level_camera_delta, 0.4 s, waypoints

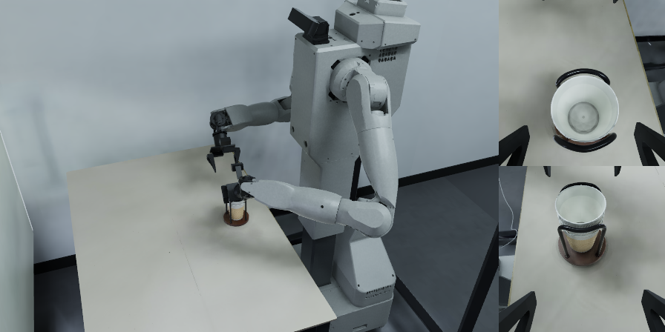R -96 1158 1676, 19 64 -74, -97 -1 -26, 89. L -47 1160 1512, -20 67 72, 96 0 27, 88. Camera 1317, 0 56 83, 100 0 0

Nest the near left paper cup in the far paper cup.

R502501499500501501501 L522478424500501501502
